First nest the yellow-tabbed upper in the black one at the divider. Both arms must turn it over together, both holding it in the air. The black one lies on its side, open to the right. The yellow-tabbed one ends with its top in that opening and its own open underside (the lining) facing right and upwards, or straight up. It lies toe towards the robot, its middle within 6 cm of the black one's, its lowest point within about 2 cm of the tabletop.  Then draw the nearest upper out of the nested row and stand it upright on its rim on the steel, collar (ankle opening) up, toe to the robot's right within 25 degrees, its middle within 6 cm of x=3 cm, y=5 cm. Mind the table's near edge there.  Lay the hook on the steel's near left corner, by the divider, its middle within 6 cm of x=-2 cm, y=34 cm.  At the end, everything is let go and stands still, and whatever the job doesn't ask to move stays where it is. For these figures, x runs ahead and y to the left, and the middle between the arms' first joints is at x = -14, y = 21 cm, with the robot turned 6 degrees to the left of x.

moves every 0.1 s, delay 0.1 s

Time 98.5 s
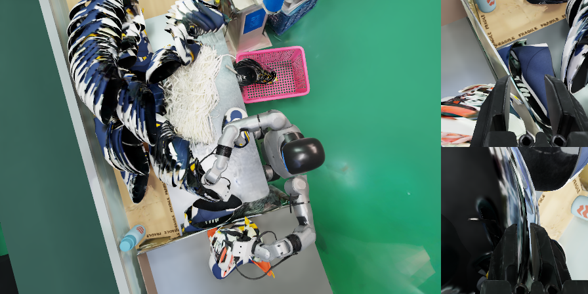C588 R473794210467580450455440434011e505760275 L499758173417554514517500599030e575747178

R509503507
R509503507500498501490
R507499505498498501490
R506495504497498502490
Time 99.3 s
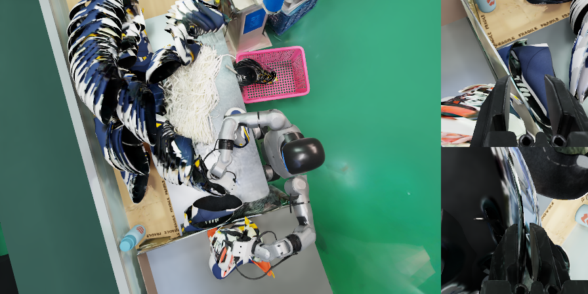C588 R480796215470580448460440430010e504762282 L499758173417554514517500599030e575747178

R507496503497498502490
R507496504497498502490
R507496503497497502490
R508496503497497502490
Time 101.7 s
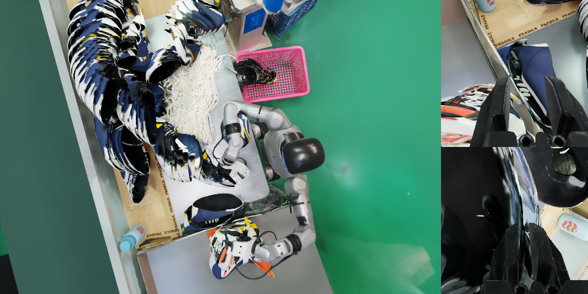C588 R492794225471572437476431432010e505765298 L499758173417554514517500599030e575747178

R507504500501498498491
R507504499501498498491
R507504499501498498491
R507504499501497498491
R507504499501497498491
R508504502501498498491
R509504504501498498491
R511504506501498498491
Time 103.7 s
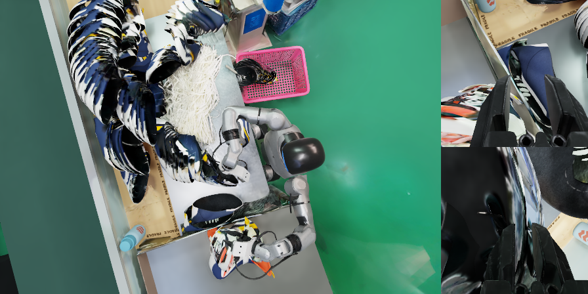C588 R494796224475583450473445421022e504762292 L499758173417554514517500599030e575747178

R497494495497500502500
R497493495496500502500
R497493495496500502500
R498494495497500502500
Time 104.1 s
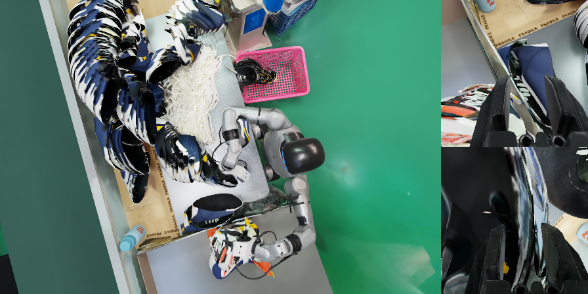C588 R493797224476583450472445421031e504762292 L499758173417554514517500599030e575747178

R503490499
R508485503
R512483506
R514483507
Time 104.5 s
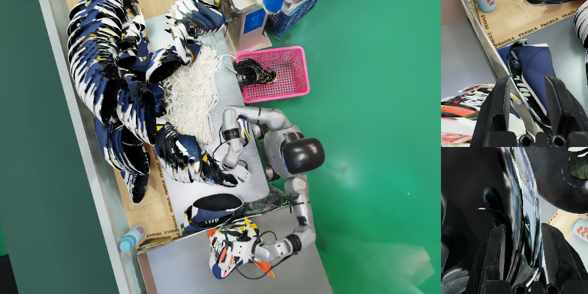C588 R494793225473582449473443423031e504761292 L499758173417554514517500599030e575747178

R511490505
R507496502
R503500500
hold
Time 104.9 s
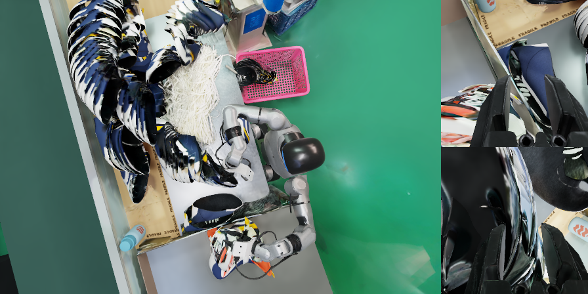C588 R497790226473582449473442423031e504759293 L499758173417554514517500599030e575747178

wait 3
R508491502500498501492
R515482504500497502492
R518479497500494505495
R517482490500492507500
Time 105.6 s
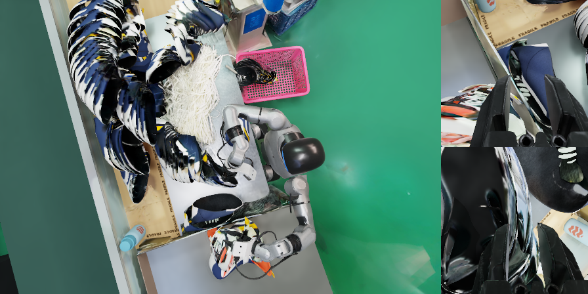C588 R500786226474581448477442422024e504757292 L499758173417554514517500599030e575747178

R515488480500489510500
R514493474499488512500
R513501470499487514500
R511506469499488516500
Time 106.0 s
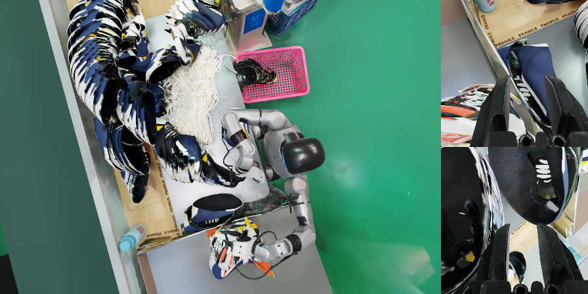C588 R507781219473578443496440420024e504753285 L499758173417554514517500599030e575747178

R509513469499490518500
R506516470498492518500
R500512481498496513500
R497510485497498512500
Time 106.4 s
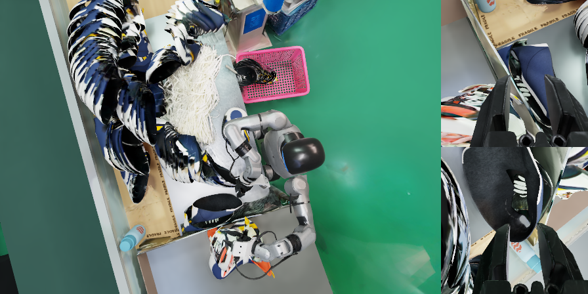C588 R513785208468571438519440422024e505753275 L499758173417554514517500599030e575747178

R499510484497497512500
R501510483497496512500
R498506489497499509500
R498505491497499508500
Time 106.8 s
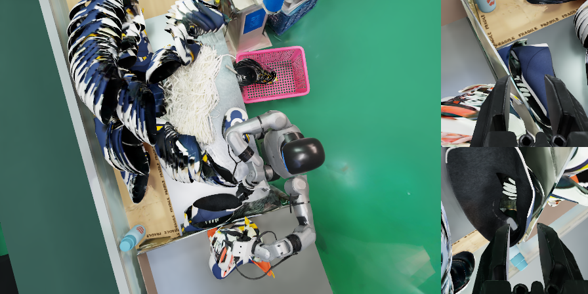C588 R514789203462565434530441425024e507755269 L499758173417554514517500599030e575747178

R499504491497499507500
R499504491497499507500
R499503492498499506500
R499503493498499505500
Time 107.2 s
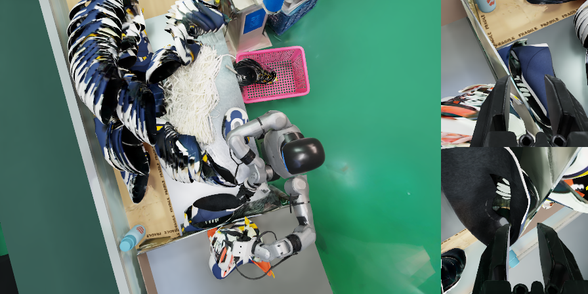C588 R515791200459561432535442426024e509756266 L499758173417554514517500599030e575747178

R498502494498499505500
R499502494498499505500
R499503494498499505500
R499501496498499503500
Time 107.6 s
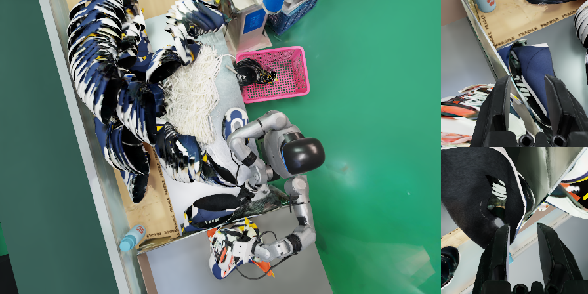C588 R516792198458559431539443428024e510757264 L499758173417554514517500599030e575747178

R497500498
R497499499
R498500500
R498500500
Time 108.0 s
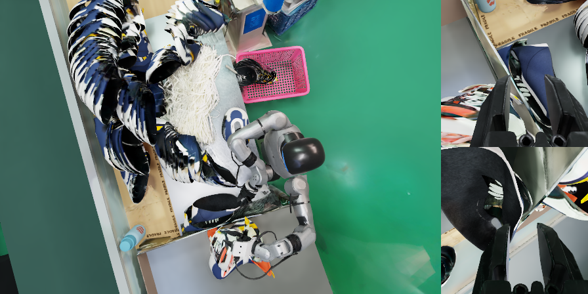C588 R516793197457557430541443429024e510757263 L499758173417554514517500599030e575747178

R498500500
hold
hold
hold
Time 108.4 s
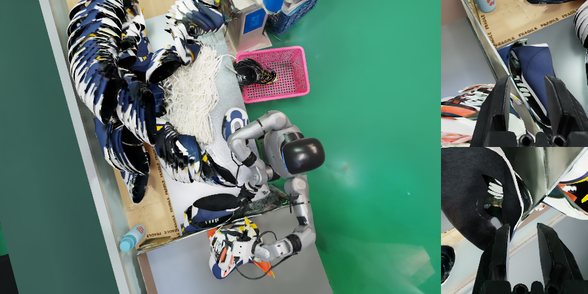C588 R515793197457557430541443429024e510757263 L499758173417554514517500599030e575747178

hold
R495504495499502500500
R491507491
R491507490500502499500
R493507492
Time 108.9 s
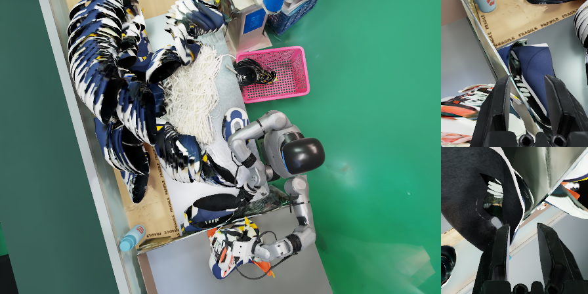C588 R513794195455555430540442429024e511759263 L499758173417554514517500599030e575747178

R495507492500501499500
R496506493
R497505494
R498506496
